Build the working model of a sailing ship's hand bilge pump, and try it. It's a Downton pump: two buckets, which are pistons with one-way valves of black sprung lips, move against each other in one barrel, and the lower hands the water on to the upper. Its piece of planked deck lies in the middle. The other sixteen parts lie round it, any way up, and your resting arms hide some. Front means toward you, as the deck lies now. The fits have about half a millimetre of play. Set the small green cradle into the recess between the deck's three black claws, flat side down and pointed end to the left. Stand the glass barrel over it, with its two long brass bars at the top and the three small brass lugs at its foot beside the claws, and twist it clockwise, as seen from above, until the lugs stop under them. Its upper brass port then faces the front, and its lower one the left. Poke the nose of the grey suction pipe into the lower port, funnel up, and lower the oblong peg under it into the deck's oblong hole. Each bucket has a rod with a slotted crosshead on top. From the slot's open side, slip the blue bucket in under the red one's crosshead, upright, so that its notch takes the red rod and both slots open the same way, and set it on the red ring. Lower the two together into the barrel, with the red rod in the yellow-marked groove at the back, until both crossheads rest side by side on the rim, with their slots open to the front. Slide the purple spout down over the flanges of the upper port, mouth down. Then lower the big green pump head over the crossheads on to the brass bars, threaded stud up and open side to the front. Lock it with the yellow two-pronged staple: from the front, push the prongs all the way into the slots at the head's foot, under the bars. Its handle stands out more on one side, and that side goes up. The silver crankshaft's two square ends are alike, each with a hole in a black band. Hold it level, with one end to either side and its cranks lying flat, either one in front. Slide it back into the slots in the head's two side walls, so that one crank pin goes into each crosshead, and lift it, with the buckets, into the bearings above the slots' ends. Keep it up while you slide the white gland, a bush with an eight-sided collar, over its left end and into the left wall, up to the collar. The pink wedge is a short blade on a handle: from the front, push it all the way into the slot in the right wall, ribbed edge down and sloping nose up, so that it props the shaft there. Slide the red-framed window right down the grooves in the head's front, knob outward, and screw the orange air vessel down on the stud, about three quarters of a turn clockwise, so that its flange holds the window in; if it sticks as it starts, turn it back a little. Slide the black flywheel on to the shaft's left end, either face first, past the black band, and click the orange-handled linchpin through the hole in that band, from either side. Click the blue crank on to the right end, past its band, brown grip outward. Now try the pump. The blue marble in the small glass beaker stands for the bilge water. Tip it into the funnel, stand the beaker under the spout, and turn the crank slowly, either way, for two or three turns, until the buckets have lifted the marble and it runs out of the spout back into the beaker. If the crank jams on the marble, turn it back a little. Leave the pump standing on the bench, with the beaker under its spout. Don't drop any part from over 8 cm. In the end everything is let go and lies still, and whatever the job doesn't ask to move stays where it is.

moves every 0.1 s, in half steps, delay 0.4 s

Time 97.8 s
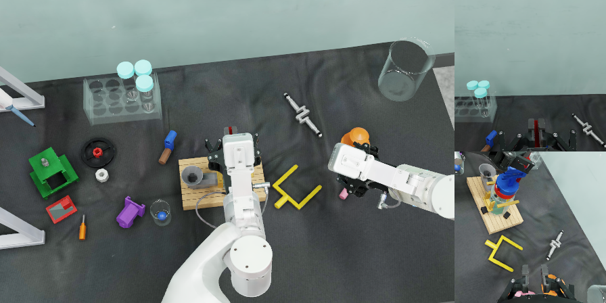C564 R548726355447566554532456584018e639673264 L501719369489522597599499512005e451728256

R514504490484532513500
R516504489485532514500
R518508487485532514500
R518508487485532514500
R520508487485534514500
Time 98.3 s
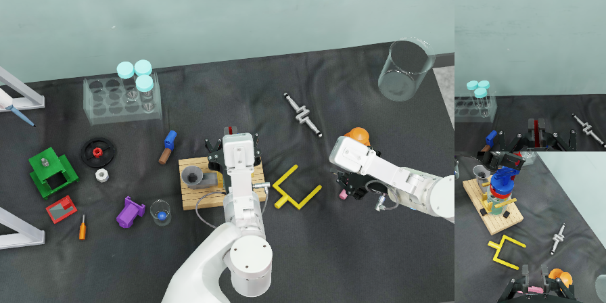C564 R549727354451567556547466582018e640674264 L501719369489522597599499512005e451728256

R522506488485534514500
R522508488488530512500
R520506489490526510500
R516506491492520509500
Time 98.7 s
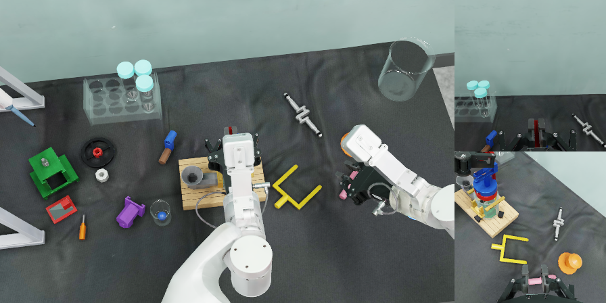C564 R552728352458568560568481570018e641675261 L501719369489522597599499512005e451728256

R515504492495518507500
R515504492495518507500
R515502492495516507500
R517502493495516507500
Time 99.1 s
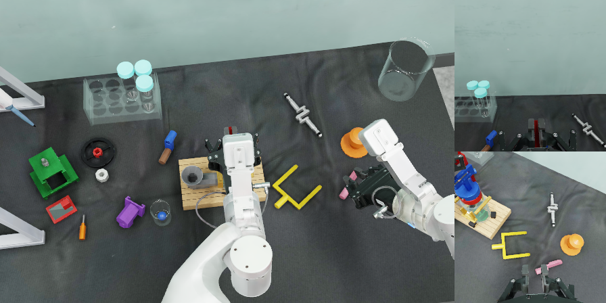C564 R556729349463570561581492558018e641675259 L501719369489522597599499512005e451728256

R513502498497510504500
R506502499
hold
R504500501
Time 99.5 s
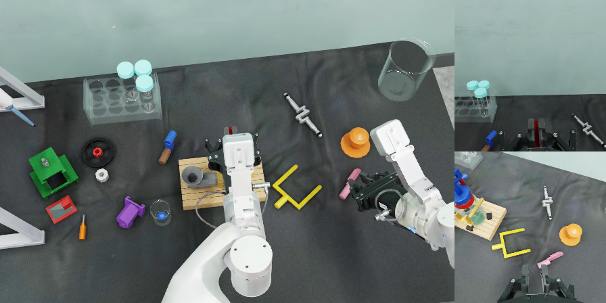C564 R558730348467570563588499548018e642674258 L501719369489522597599499512005e451728256

R504500503
R504500503
hold
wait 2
L502504500498502502495
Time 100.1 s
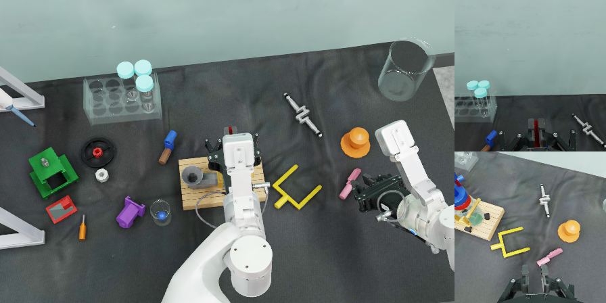C564 R559730347467571563588500547018e642674257 L501719369489522597599499512005e451728256

L502508502496504501495
L500508502
L496506501
L498506502
L498508502
L498510500
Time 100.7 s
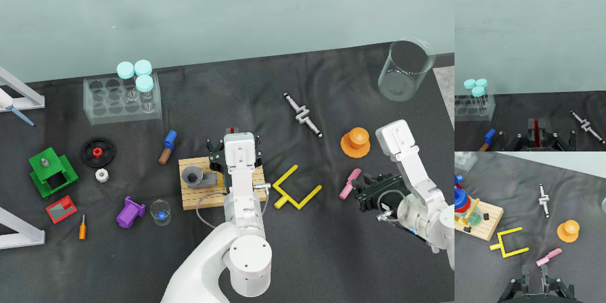C564 R559730348467570563589499547018e642674257 L502720369491524597600500510005e451728256

L500510500
L500508500
L500506500
L500504500
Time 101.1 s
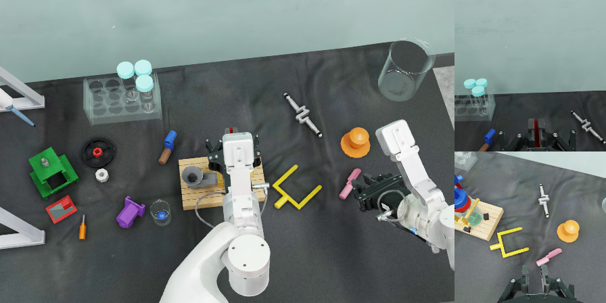C564 R559730348467570563589499547018e642674257 L502721369491524597600499510005e451728256

L500504500
L500504500
L500504500
L500504500
L500504500
L500504500
L500504500
L500504500
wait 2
L500500500
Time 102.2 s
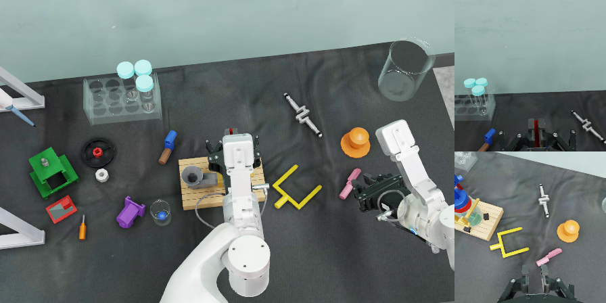C564 R559730348467570563589499547018e642674257 L502721369491523597600499510005e450728256

L500498502
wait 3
L500502502
hold
L500502500
hold
L500502498
L498502498
L498504498
L498502500
L500500502
hold
L502498502
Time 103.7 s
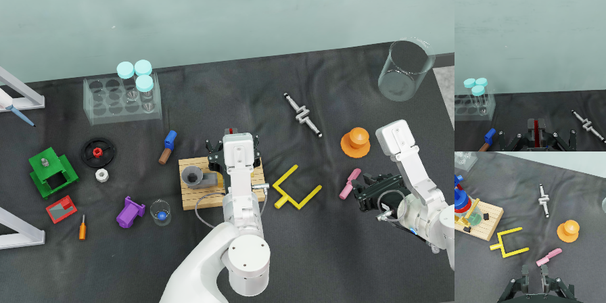C564 R559730348467571563589499547018e642674257 L502722369490524597600500510005e450728256

L502496500
L502494498
L502494498
L500494498
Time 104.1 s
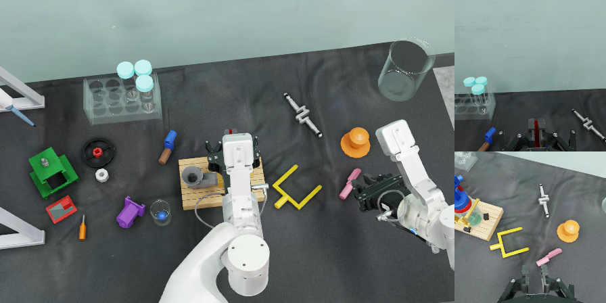C564 R559730348467571563589499547018e642674257 L502722369490524597600500510005e450728256

L500494498
L500494500
L500494500
L500496500
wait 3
L502506498
L502514498502502500495
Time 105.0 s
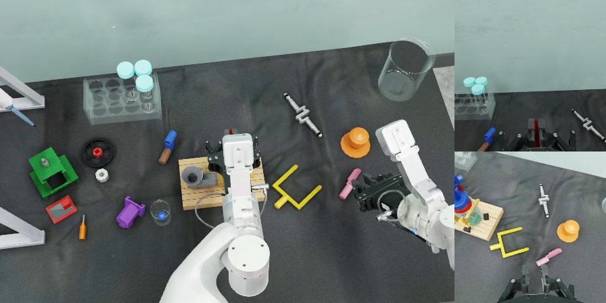C564 R559730348467570563589499547018e642674257 L502722369490524597600500510005e450728256

L502518498
L500520498
L500518500
L500518500
L500524498
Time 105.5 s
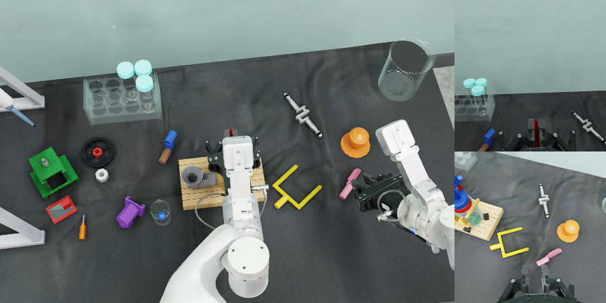C564 R559730348467570563589499547018e642674257 L502723369491522597600499509005e450728255

L500530498
L500538498
L500540498
L502538498
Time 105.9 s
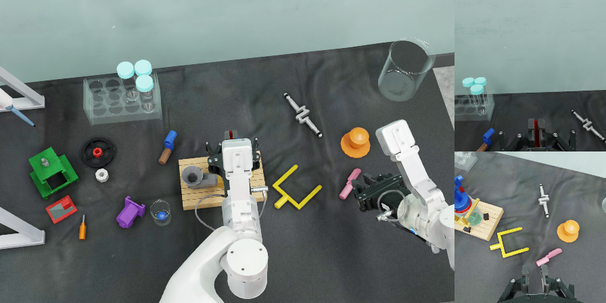C564 R559730348467570563589499547018e642674257 L502724369491521597600499509005e449728255

L502536498
L502532498
L500528498
L500524498
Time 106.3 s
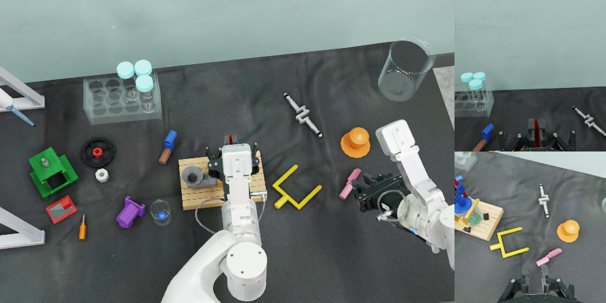C564 R559730348467570563589499547018e642674257 L502729369491522597600499509005e449728254

L502524498
L502526498
L500530498
L502528498
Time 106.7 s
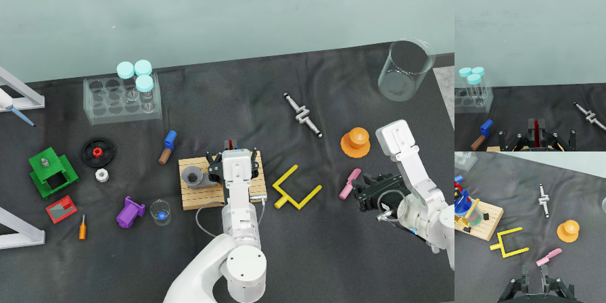C564 R559730348467570563589499547018e642674257 L502733369491522597600499509005e449729253

L502530498
L501530496
L501526496
L502518498
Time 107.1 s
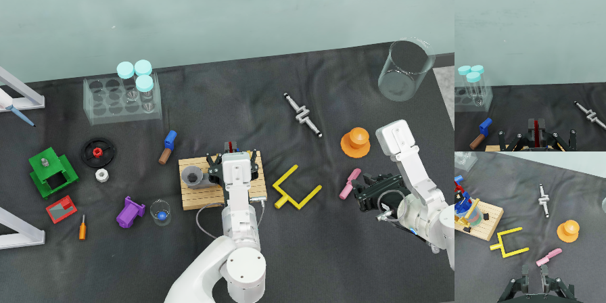C564 R559730348467570563589499547018e642674257 L502735369491522597600499509005e449729252

L502512498e495496505
L502510498
L502508498
L502508498
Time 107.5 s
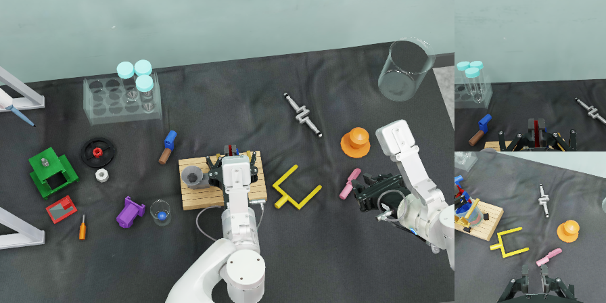C564 R559730348467570563589499547018e642674257 L501738369491522597600499509005e449729252

L502508498
L500506498
L500504498
hold
